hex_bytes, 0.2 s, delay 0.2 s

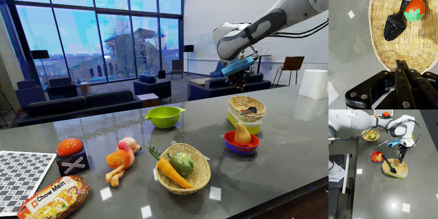R 410 213 840, 47 88 9, -86 44 26, 3. Camera 421, -2 35 94, 100 5 0

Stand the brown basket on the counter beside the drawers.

81996A73D8378BE8D795F
